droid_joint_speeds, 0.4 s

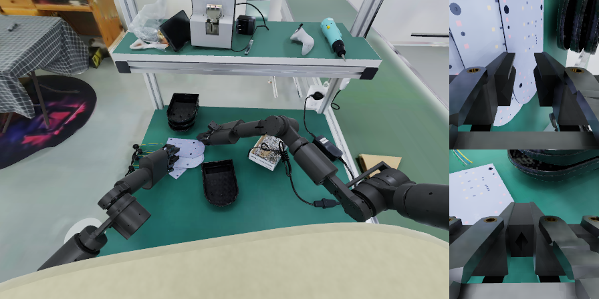R joints -55 92 68 -60 43 49 -41, 695 0 39, 52 61 -60, 76 -64 1, 0. L joints -95 -94 143 -100 28 59 -126, 625 102 41, 76 -31 -57, 53 -22 82, 18. Torso joints 161. Base. Head -8 51. Camera 117 -8 668, 62 -9 -78, -15 -99 0

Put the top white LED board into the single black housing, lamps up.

[0.00, 0.00, 0.00, 0.00, 0.00, 0.00, 0.00, 1.00, 0.01, 0.00, -0.01, 0.03, 0.01, -0.04, -0.01, 0.74, 0.000, 0.000, 0.000, 0.000, 0.00, 0.00]
